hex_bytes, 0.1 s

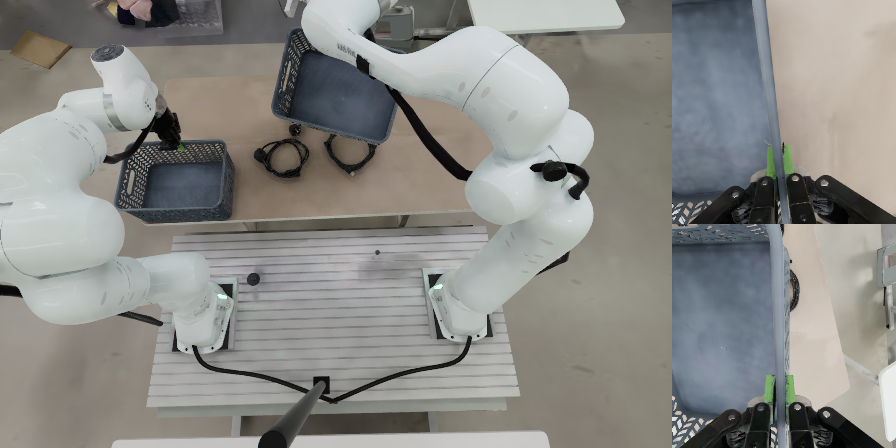R 14 614 723, 10 94 32, 29 -34 90, 7. L -493 873 608, 0 100 0, -2 0 100, 7. Camera 988, -2 93 37, 100 2 0

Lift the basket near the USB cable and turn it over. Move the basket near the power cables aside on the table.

81D7F47E9800800800FEE801806815800800800FF9
